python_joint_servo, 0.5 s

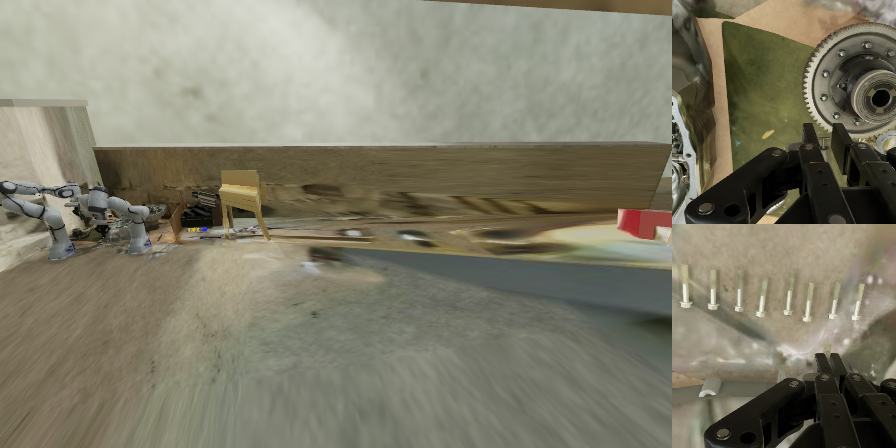R joints -7 -55 86 -158 79 122 8, 136 44 96, -2 10 -99, -10 99 10, 5. L joints -58 -54 54 -159 45 113 -41, 331 283 214, 0 0 -100, -1 100 0, 17. Camera -2819 -1555 1229, 92 -17 -36, -19 -98 0
right.servo_j([-0.123, -0.957, 1.503, -2.760, 1.383, 2.124, 0.143])
right.gripper.move(0.005)
left.servo_j([-1.011, -0.938, 0.946, -2.779, 0.794, 1.965, -0.717])
left.gripper.move(0.017)

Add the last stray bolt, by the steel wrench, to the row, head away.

right.servo_j([-0.252, -0.977, 1.796, -2.574, 1.572, 2.249, 0.309])
right.gripper.move(0.000)
